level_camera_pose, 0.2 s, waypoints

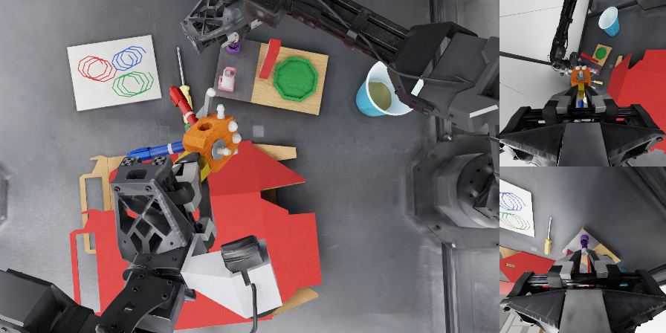R 29 787 261, 8 99 -15, 83 2 55, 13. L -22 514 28, 26 65 72, 28 66 -70, 12. Camera 867, 7 100 6, 100 -7 0
R507697315508599485583502555013 L494628257526565572528566430012

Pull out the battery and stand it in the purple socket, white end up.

R507699315508598485583502555000 L494628257526565572528566430000
